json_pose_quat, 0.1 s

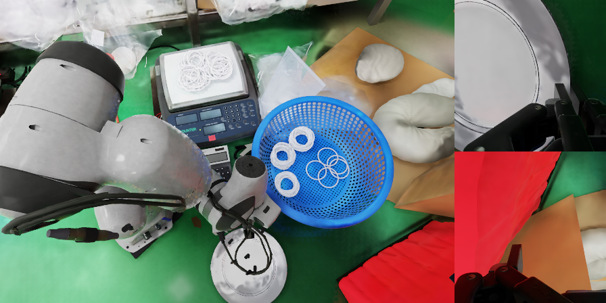R 348 -361 399, 48 -2 -88, -1 100 -3, 89. L 174 35 49, -18 -22 -96, 62 73 -28, 9. Camera 55 3 963, 26 27 -93, 71 -71 0
{"right": {"position": [0.348, -0.361, 0.399], "rotation": [0.246, -0.009, 0.969, -0.013], "gripper": 0.089}, "left": {"position": [0.174, 0.035, 0.049], "rotation": [0.045, -0.343, -0.929, 0.134], "gripper": 0.009}}

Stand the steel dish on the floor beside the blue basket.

{"left": {"position": [0.173, 0.031, 0.034], "rotation": [0.043, -0.339, -0.933, 0.116], "gripper": 0.000}}
